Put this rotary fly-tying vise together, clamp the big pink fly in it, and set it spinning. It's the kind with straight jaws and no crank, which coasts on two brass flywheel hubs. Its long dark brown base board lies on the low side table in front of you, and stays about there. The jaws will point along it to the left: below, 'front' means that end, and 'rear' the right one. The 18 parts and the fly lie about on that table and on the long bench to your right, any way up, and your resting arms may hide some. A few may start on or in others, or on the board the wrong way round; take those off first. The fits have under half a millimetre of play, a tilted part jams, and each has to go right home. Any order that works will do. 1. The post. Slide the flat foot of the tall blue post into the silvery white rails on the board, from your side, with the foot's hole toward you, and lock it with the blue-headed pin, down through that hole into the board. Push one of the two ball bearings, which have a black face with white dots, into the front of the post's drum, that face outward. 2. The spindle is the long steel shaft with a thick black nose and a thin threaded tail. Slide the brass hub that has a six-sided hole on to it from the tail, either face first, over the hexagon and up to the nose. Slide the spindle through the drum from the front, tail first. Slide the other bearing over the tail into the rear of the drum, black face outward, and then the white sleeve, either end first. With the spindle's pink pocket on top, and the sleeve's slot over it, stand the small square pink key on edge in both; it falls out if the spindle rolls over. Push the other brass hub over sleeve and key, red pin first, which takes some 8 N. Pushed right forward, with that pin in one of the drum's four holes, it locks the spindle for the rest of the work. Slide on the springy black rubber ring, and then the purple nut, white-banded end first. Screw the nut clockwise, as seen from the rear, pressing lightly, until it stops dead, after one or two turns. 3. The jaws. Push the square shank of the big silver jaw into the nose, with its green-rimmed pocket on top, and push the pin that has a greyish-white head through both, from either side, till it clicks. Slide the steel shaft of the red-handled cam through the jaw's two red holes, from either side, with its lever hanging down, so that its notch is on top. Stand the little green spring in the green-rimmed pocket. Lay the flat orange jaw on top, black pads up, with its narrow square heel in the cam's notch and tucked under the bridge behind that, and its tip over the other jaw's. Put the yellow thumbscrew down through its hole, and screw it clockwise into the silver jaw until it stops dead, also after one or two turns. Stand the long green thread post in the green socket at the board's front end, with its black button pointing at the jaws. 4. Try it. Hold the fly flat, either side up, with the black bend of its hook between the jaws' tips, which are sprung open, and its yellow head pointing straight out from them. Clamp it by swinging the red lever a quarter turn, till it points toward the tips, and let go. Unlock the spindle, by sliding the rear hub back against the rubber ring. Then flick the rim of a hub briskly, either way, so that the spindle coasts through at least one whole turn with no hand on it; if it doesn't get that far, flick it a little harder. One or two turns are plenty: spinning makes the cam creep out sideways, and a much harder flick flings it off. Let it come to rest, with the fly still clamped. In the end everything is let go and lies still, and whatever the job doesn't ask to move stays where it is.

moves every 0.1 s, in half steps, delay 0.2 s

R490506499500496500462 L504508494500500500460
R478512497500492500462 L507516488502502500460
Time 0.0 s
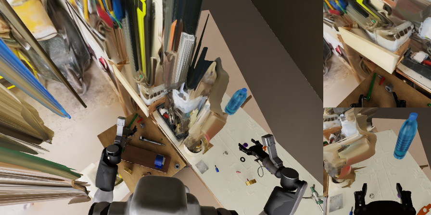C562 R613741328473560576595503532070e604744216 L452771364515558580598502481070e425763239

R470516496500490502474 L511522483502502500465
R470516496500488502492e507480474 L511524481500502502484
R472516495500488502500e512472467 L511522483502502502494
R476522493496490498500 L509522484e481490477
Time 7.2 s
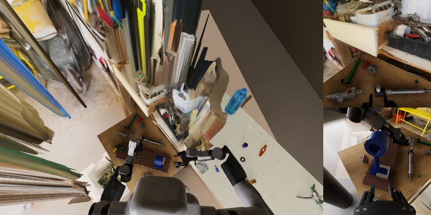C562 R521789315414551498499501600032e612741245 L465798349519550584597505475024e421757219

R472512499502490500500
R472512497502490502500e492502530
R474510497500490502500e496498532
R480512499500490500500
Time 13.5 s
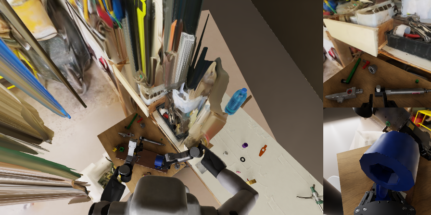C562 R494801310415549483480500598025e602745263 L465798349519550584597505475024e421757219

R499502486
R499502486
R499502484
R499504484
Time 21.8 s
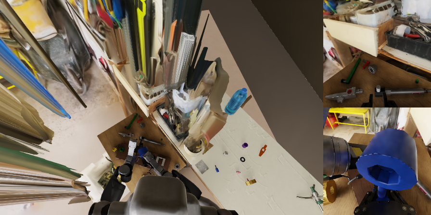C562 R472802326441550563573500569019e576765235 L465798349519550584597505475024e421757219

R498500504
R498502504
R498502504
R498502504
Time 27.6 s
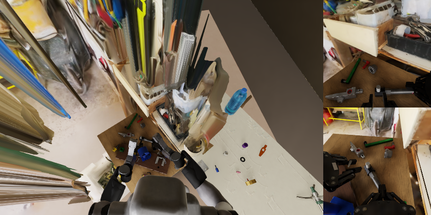C562 R486801351443556560573501568000e576764250 L465798349519550584597505475024e421757219

R492500508
R493500510500502498500
R493500510
R492498508
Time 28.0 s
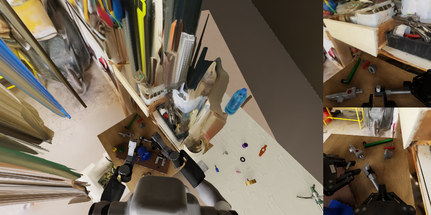C562 R485801352444557560574501567000e575764251 L465798349519550584597505475024e421757219

R494500508502502500500
R494500506
R494500502
hold
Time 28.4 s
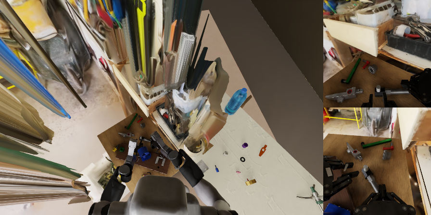C562 R484801353445557561575500566000e573764252 L465798349519550584597505475024e421757219

R498498502
R496496502
R496496502
hold
hold
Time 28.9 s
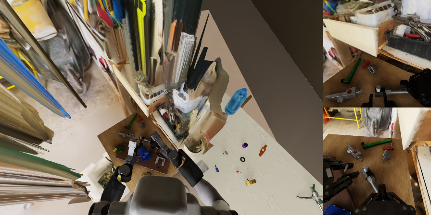C562 R483802354445557561575500566000e573764252 L465798349519550584597505475024e421757220

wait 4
R500508498 L500504506500512500500
R500514498 L501506512498520500500
R500516498 L491508516498520502500
R500514496 L495506514500516502500
R500510496 L495506512500510502500
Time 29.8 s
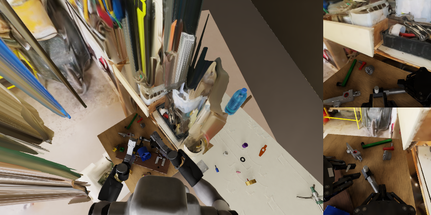C562 R483803354445557562575500566000e573764252 L466799350528550582594504466024e417756222

R500508496 L499506512500508500500
R500508496 L499506512500506500500
R500508496 L497506510500506500500
R500508496 L498504508
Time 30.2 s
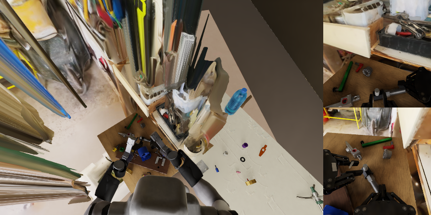C562 R483804354446557562575500566000e573764252 L466800353534551579591504459024e414756226

R498506496 L498504508500504502500
R498506496 L500504508500506500500
R498506498 L502504508
R500506498 L500506506
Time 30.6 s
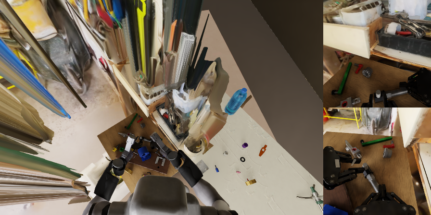C562 R483805354446557562575500566000e572764252 L466801354536551578589504456024e413756228

R500504496 L502506506
R500504496 L504506506
R500504496 L506504508
R500506498 L506504506
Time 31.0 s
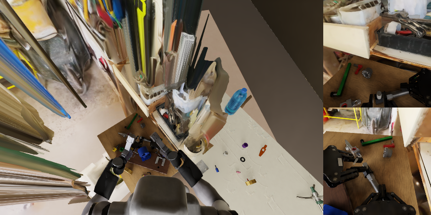C562 R483806354446557562575500566000e572764252 L466802356537551578589504455024e412756229

R500506498 L504504506
R500504498 L502504502
hold
hold
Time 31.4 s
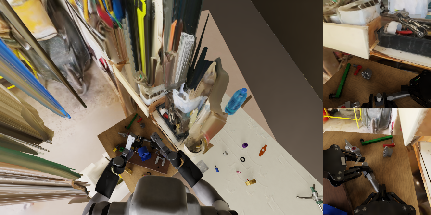C562 R483806354446557562575500566000e572764252 L467803357537551578589504455024e413757231

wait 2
L502502500500500500492
L504500498500500500492
L504500498500500500480
L502500500500500500484
L500498500500500500490
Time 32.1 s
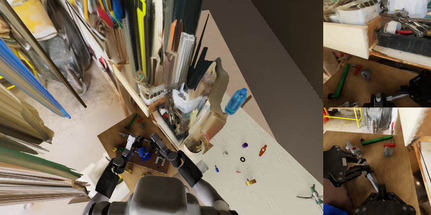C562 R483806353445557561575500566000e572764252 L468803357537551578589504454014e413757231

L500498500500500500490
L500500500500500500490
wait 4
L500494500
L500490500
L500488500
L498486500
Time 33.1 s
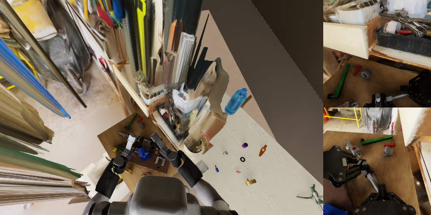C562 R483807353445557561575500566000e572764252 L468803357538551578589504454012e413757231

L498492500
L498496500
hold
hold
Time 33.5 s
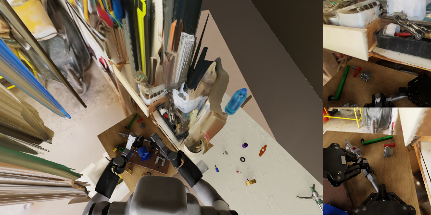C562 R483807353445557561575500566000e572764252 L468801357538550578589504454012e413757231

L498490500
L498480500
L498472502
L498472502
R502488498 L496478500502502504490
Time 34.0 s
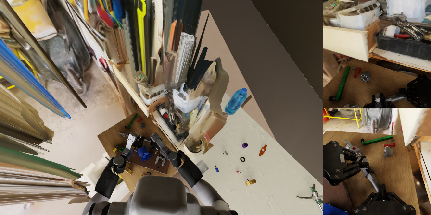C562 R483807353445557561575500566000e572764252 L468798357538551578589504454011e413757231

R502476496 L494484500502506508490
R504468496498500502500 L492488498503508510490
R506468498 L492484500502510508490
R508470500 L492484500502510508490
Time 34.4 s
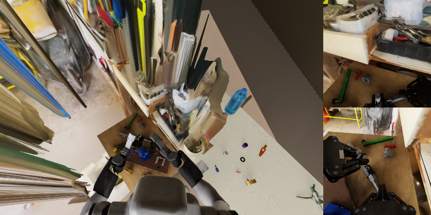C562 R483804352445557561574501567000e573764251 L468795356538551577587507452011e411755231

R512478491500504504500 L490488503504508508490
R517486483500506506500 L492494502504508508490
R521494477498506506500 L492496502502508508490
R521494477498506504500 L492498502502508508490
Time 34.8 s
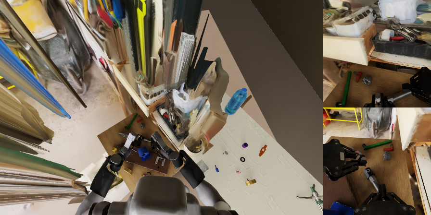C562 R485799351445556561575502566000e574764249 L467793356540552575584512447011e407753232

R521492479498506504500 L492500500502508508490
R519490477498506506500 L494500500502508508490
R521492479498506506500 L494500500502508508490
R517494485 L494500500502506506490
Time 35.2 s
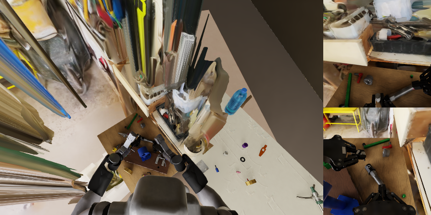C562 R488797347445555563578506563000e577764243 L465792356542553574580517442011e403751234

R517494485498504504525 L492500500502506506490
R519492481498504506525 L494500500500506508490
R521494477498506506519 L492500500500508508490
R523496479498506504500e504496462 L494498500502508508490
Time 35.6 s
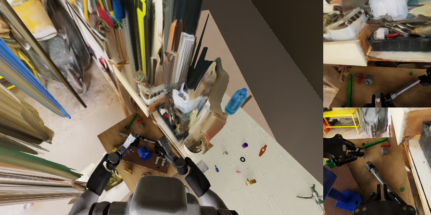C562 R491796343445553564579510561013e579764238 L464792356543554573576522439011e401749235

R521494477498506506500 L490500503502508508490
R521494479498506506500 L492500500502508508490
R521494477496506506500 L490500503502508508490
R517494483498504504500 L494500500502506506490
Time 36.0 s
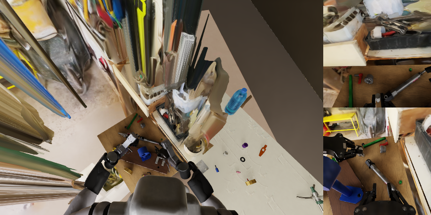C562 R495794339445552565581513557025e580763231 L463792356544555571572526435011e398747236

R517494483498504504500 L492500500502506508490
R521494481498506504500 L494500500502508508490
R523494479498506504500 L492498500502508508490
R523496477498504504500 L490500501500506508490
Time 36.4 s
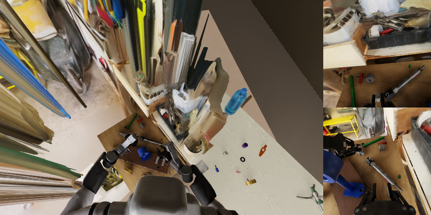C562 R498793335445551566582517555025e582761225 L462792356545556569567530432011e396745238

R523494479498506504500 L490500501500508508490
R523494479498506504500 L492500502502508508490
R521494479498506506500 L490500503502508508490
R519496483 L492500500502506506490
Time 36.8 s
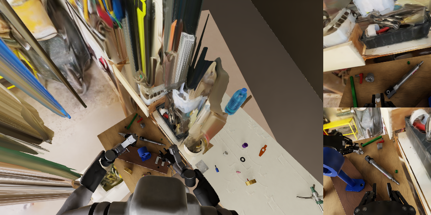C562 R503792330446550568583521551025e585759219 L461792356546558568562534429011e393743239

R519498483500504502500 L490500503502506508490
R521494483500504502500 L490500501500506508490
R525496479498504502500 L490498501500508508490
R525496481500506504500 L490498501502508508490
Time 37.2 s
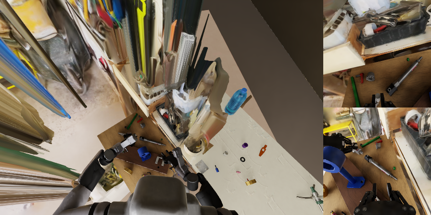C562 R506791327446548569584523549025e587756214 L459792356546559566557538427011e392741240

R525496479500506504500 L490500503502508508490
R523498477498506502500 L490502501502506508490
R525496479498506502500 L488500503502506508490
R519496485 L492500500500506508490
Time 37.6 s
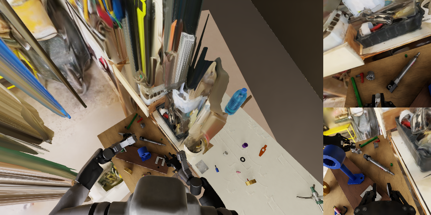C562 R511790323448547571585525546025e589752208 L458792355547561564551541424011e390738242

R521498485498504502500 L490500503500506508490
R523496485 L490498503502508508490
R525498481500504500500 L488498503502508508490
R525496481500504500500e502476470 L488500501500506508490
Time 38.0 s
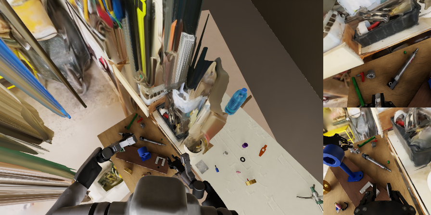C562 R515789320449547572586527543025e591748203 L456792356547562563545544422011e388736243

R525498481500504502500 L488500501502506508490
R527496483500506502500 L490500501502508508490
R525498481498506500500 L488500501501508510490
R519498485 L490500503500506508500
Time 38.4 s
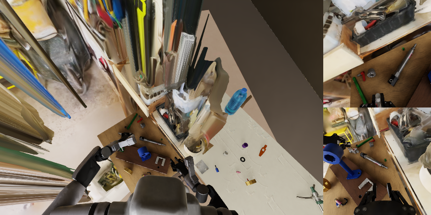C562 R519788316450546574587528541025e592743198 L455791356546564561539547421005e386734244

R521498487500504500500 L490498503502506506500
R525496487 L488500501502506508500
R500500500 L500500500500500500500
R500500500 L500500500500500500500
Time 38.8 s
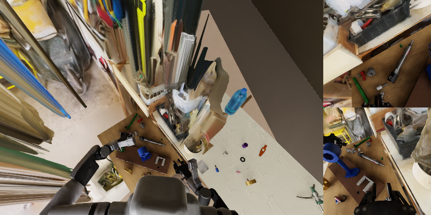C562 R524787313453546575588529538025e594739195 L453791356546566560533550420000e385732245

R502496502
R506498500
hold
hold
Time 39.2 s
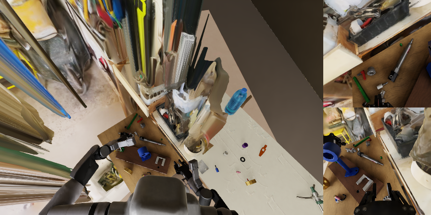C562 R524788313453546575588529538025e594738194 L453791356546566560532550420000e385732245

hold
L502504492e498496496
L511510471500502496500e491486486
L521520443500504492500e485472477
L530528414497504488500e478458469
L539530390495502484500e476446467
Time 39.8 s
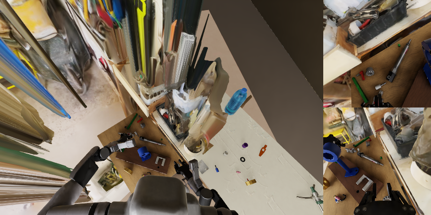C562 R525787313453546575588528538025e594738194 L454792352547564560532551420000e384729244

L544526372491500478500e475436471
L545520360487498475500e475430481
L539512360483494475500e478428493
L533504368479488475500e482434503
